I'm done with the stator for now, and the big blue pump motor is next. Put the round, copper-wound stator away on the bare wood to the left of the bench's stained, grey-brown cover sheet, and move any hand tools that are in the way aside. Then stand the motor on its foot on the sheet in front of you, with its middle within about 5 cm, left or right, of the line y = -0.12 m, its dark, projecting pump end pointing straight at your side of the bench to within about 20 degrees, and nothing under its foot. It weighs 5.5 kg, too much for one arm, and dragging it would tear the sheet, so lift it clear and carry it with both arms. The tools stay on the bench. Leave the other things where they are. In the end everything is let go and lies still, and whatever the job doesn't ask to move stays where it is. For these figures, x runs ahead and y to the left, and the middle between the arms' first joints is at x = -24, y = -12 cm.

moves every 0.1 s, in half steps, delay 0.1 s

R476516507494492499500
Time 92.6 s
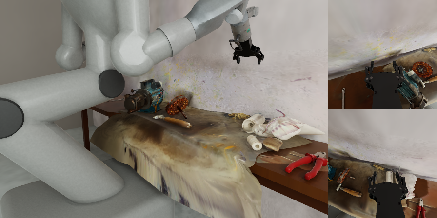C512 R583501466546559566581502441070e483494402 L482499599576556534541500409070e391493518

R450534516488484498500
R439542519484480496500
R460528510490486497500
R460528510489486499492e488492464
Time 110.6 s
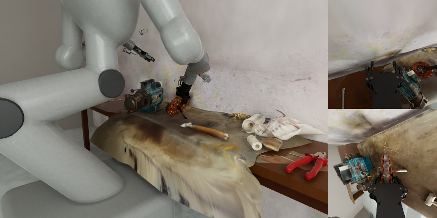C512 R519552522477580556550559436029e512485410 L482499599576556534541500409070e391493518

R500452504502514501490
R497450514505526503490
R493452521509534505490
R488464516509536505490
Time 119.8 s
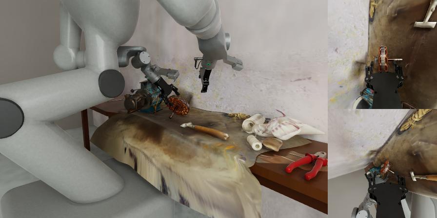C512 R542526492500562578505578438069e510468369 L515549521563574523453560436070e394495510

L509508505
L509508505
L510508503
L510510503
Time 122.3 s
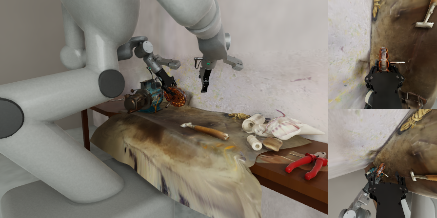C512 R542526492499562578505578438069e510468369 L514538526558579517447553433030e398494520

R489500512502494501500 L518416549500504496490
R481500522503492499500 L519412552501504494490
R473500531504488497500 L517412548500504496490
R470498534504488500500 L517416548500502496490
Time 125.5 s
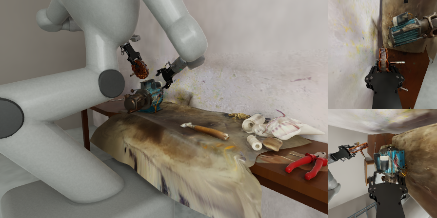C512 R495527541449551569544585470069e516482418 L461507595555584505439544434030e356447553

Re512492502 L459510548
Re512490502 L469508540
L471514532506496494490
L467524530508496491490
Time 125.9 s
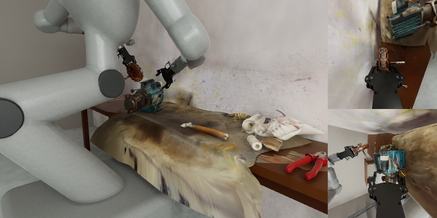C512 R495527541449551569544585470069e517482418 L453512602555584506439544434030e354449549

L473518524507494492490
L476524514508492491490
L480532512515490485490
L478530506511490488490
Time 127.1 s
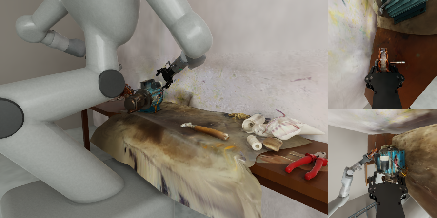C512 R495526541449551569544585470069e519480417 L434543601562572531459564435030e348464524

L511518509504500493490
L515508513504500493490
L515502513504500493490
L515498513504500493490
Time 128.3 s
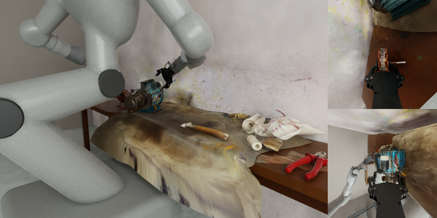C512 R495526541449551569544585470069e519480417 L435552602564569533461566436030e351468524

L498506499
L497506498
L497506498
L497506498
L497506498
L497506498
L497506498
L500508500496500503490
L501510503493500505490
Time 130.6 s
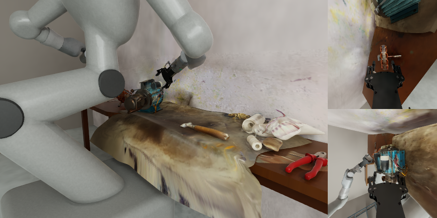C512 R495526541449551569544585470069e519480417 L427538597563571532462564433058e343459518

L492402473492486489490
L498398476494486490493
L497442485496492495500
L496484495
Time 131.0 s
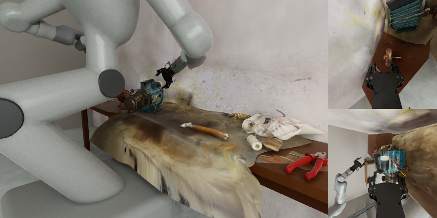C512 R495526541449551569544585470069e519480417 L427519592566567534473563427048e339454509

L496502500
L496500500
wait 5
L505500498501500498500e501502498
L521498496500498491500e503504499
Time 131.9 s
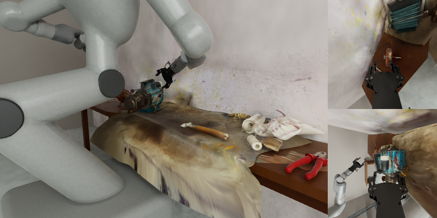C512 R495526541449551569544585470069e519480417 L426518592565568534473563427047e338453507

L543494489500498484500e505510503
L563488485498498478500e508514507
L579480482496496470500e509518509
L591474477494494465500e511520513
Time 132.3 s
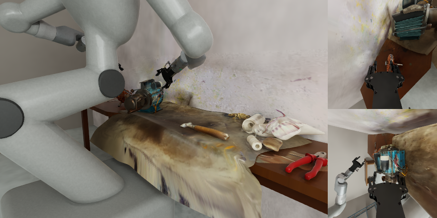C512 R495526541449551569544585470069e519480417 L436516590573559535484565426047e339455508

L597470474494492462500e513522514
L599466471493490459500e516526516
L595462470489488457500e518526517
L591460468486484455500e519528520
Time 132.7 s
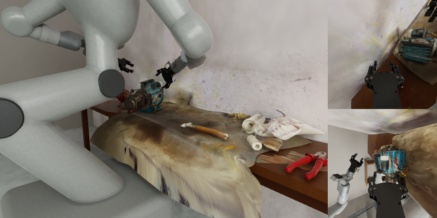C512 R495526541449551569544585470069e519480417 L455509585584537540509562422047e342460510

L582462468484482459500e521528521
L571470467480482461500e522528522
L561476468477478464500e524526523
L551486467475476470500e524526523
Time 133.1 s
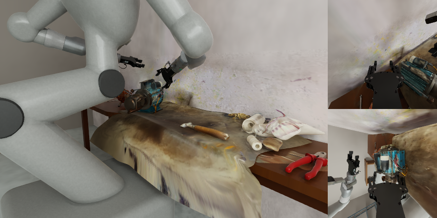C512 R495526541449551569544585470069e519480417 L470503580585518550539544419047e346465514

L541494463475478475500e524524523
L531506460472478480500e523522524
L522516457471478486500e523520524
L512524454473478492500e524518523
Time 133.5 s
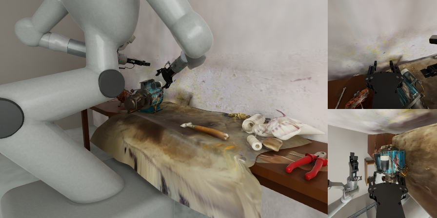C512 R495526541449551569544585470069e519480417 L476503573576515563560519423047e350470518

L506530453475480495500e524518523
L501534450475484500500e522516522
L495534451477486503500e521512521
L490532453481486505500e519512520
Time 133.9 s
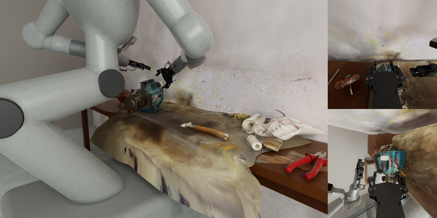C512 R495526541449551569544585470069e519480417 L475511563566527570573503431047e355473522

L488530456484488507500e518510517
L487526461486492508500e515508515
L490520469489496508500e511504513
L491514479494498506500e508502511
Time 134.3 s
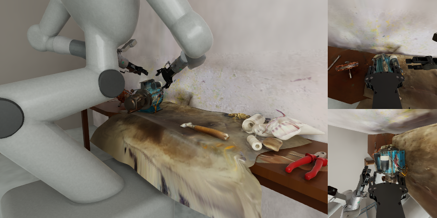C512 R495526541449551569544585470069e519480417 L472517555557540572578499438047e358475525

L495508488e505502507
L500502496e504502505
hold
hold
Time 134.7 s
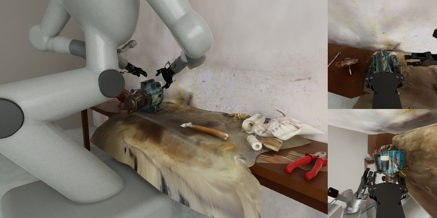C512 R495526541449551569544585470069e519480418 L471519552556542571579500438047e359475526

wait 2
R489506515498500499495 L504516497
R477514528497502501495 L508532493499502502500
R470518534499502502489 L511536497
R475520528500500500492 L510532506e506514476
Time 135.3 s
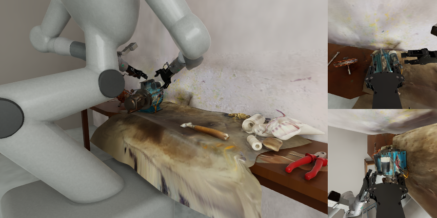C512 R492528544450551570543585469064e518481421 L472523552556542571578501438047e360476525

R482516520500500500495 L508524507e503512474
R488512518500500500494 L501522507
R488512516500500500494 L502520505
R489510515 L504518505
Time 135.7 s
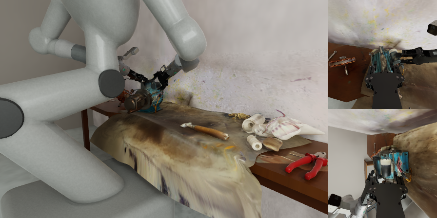C512 R489531548450551570543585469055e516482425 L473528553556543571578500437047e361478522

R491506509 L504512505
R493506508 L504508505
R493506508 L505510503
R492506509 L505510503
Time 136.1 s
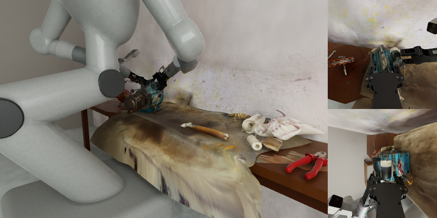C512 R488533550450551570543585469053e515482427 L473531554556543571578501438047e361479522

R493506508500500500495 L505508503
R493506508500500500495 L503508502
R497504505500500500460 L502504501500500500460
R498500503500500500460 L503502499500500500460
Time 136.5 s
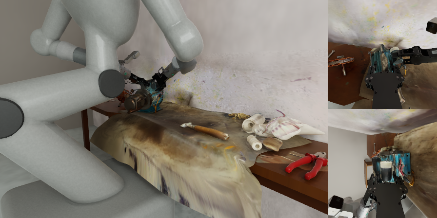C512 R487534551450551570543585469045e514482428 L474532555556543571578501438041e362480522

R496496503500500500462 L503500499500500500466e500504488
R496496503500500500461 L499500502500498500476
R498496503502500501461 L498500503500498500475
R498496503 L498500503500498500475
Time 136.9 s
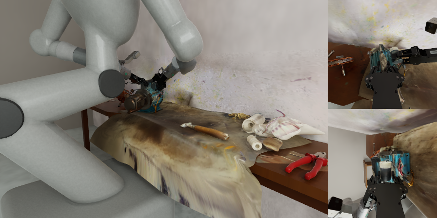C512 R487534551450552569544584468040e514482428 L474532554557543571578501437025e362480520

R496498503
R499498502
R499498502
hold
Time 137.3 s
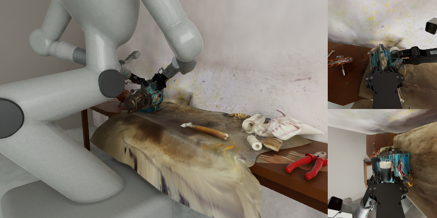C512 R487534551450552570543584469040e514482428 L474532554556543571578500438025e362480520

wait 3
R497492505
R498486508502498501490
R499480511503498502490
R497474514505500503490 L500498500
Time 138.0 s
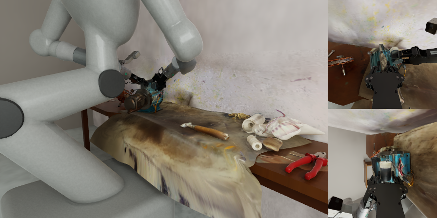C512 R487534552450552569543584469040e514482429 L474532555556543571578500438025e362480520

R494472515504500500490 L499498502498500499490
R494472515 L497496501
R492470514 L496496500499500497490
R489468515505498498490 L495496502498500495490
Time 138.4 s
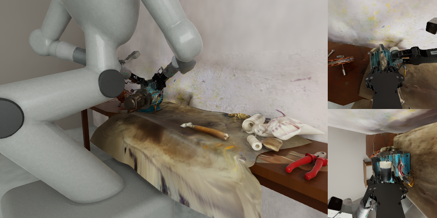C512 R486534552450553569544584468040e514482429 L474532555556543571579500438025e362480520

R486466517503500495490 L491494504498500492490
R483466518501500494490 L488492505496500491490
R481464517503498495490 L486492504494500490490
R481466517501498494490 L485492506495500488490
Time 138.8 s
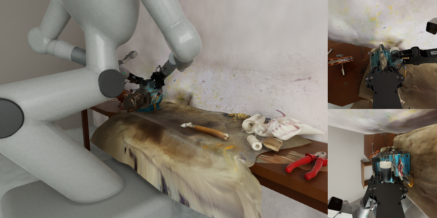C512 R484532553453557568548581466040e513482430 L472532556558541570579494439025e360478521

R480466516501500494490 L485492506495500488490
R479468518501500494490 L485492506495500488490
R480468516501500494490 L487492507495500488490
R480470516501498494490 L487492507497500489490
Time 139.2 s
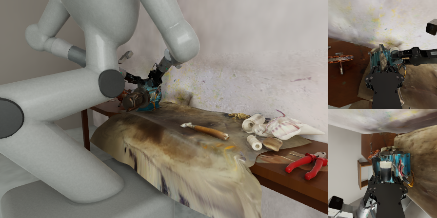C512 R481531554457562566553576463040e512483432 L469531558561539569578485439025e356474523

R481472517501498494490 L488492505496502491490
R482472515501498494490 L490492506496502491490
R485474515 L494490503498500492490
R486476513502500497490 L494490503499500493490
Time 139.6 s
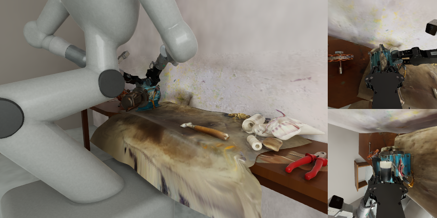C512 R479530556460565564557573462040e511483434 L467531559564538567577479439025e354471524

R486476513503500495490e509490512 L495490504498500492490
R489476512e513488510 L498490503499500493490
R492478509504498497490 L502490501499502493490
R495478509 L503492499
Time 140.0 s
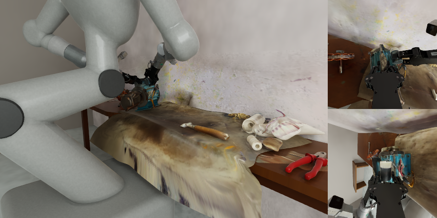C512 R477529557462567564559571461040e512482435 L465530560564537567576476440025e353470525

R495478509 L503492499
R495480509 L504492497
R495480509 L504492497
R496480507 L505492498
R496482507e510492506 L505492498
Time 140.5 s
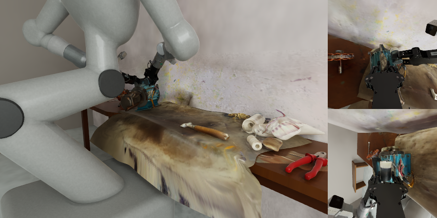C512 R477529557463568564560570461039e512481436 L465530560565536567576475440025e352469525

R496482507e510492506 L505492498
R498482508 L504492497
R498484508 L504494497
R498484508 L504494500
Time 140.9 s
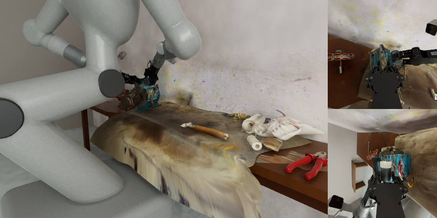C512 R477529556463568563560570461039e513481436 L465530560565536567576475440025e352469525

R498484508 L504494500
R498484508 L505494498
R495482509 L506490501
R494480510 L507486504
R492478509 L507484504
R490476513 L509482505
R489476515 L506484506501500494490
R488474514505498503490 L506484506501500494490
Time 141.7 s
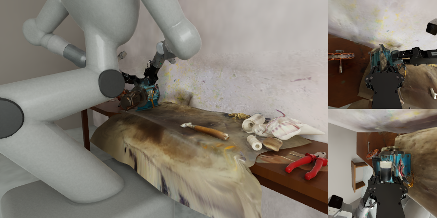C512 R477529556463568563560569460039e513480436 L464530560565537566576475440025e352469526

R488472514505498503490e509490508 L504486505503500495490
R488472516505500503490e511490509 L504488505503500495490
R489474515507500504490 L507488504
R492474514507500504490 L508490502
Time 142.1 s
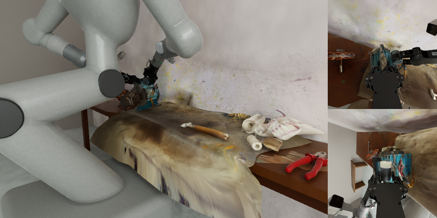C512 R476528557463569563561569460039e514479437 L464530560565537567576474441025e352468526

R492474514507500504490 L506490501
R492474514507500504490 L506492501
R493476512507500504490 L506492501
R493476512505500503490 L506492501
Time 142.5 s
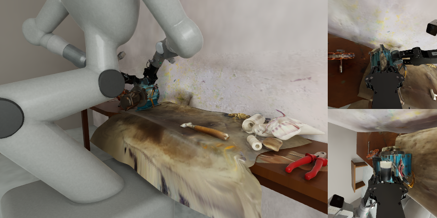C512 R476528557463568563561569461039e514479437 L464530560565536567576474440025e352468526

R493476512505500503490 L506492501
R492476514505498503490 L506492501
R492476514505498503490 L506492501
R492476514507500504490 L504492500
R490476513507500504490 L503492502
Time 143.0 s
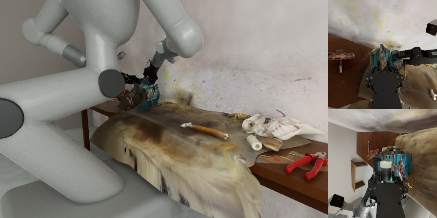C512 R476528557463569563561569461039e514479437 L464530560565536567576474440025e352469525

R490476513507500504490 L503494502
R490476513505500503490 L504494500
R491476511505500503490 L504494500
R489474512507500504490 L504494500
R489472512507500504490 L504494500
R486468513507498504490 L504490500
R484464512506498506490 L503488499
R482460513506498506490 L503484499
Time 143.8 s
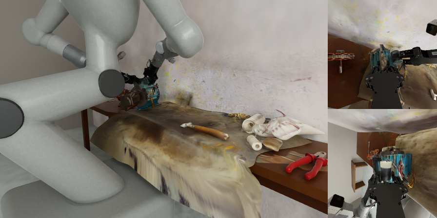C512 R476528557463568563561569461039e514479437 L464530560565536567576474440025e352468525

R482456513507498504490 L504482500
R483456514507498504490 L504480500
R484456512508498507490 L507480499
R486458508508500507490e513490501 L509482496499504497490
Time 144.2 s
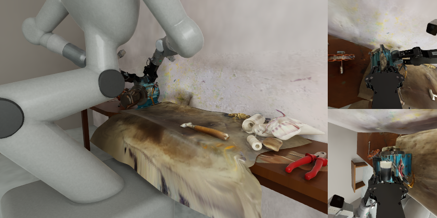C512 R476525557463569563561569460039e515479437 L464528560565535567576474440025e351468526

R490460506507500504490e515490497 L511484492
R494462503507500504490 L514488492501504498490
R496466500507500504490 L516490488500506500490
R498470499507502504490 L519494486
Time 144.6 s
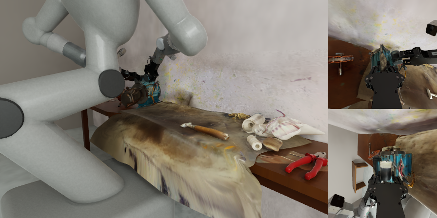C512 R478523556464568564560569460039e517478435 L465526560567535566574474439025e351467527

R501472498507504504490 L521496487498506499490
R501472498506504506490 L521496487499506497490
R501472498506504506490 L521496487499506497490
R503472499507504504490 L522496485501506498490
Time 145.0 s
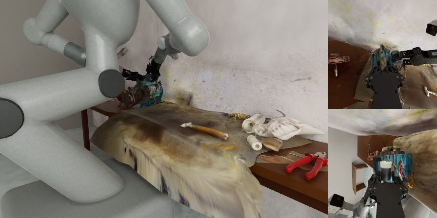C512 R481523553466568565559569458039e518478432 L469525557569535563572473436025e352468527

R503472499507504504490 L522496485500506500490
R503472499507504504490 L522496485498506499490
R503474499507504504490 L520496484499508497490
R504472497507504504490 L520496484499506497490
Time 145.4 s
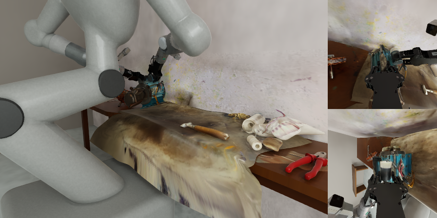C512 R484523550469568566557569456039e519479428 L472525555571535561570474433025e353470527

R505474498507504504490 L523496483498506499490
R505474498507504504490 L523496483498506499490
R504472500507506504490 L522496485499506497490
R505472498507506504490 L523496483499508497490
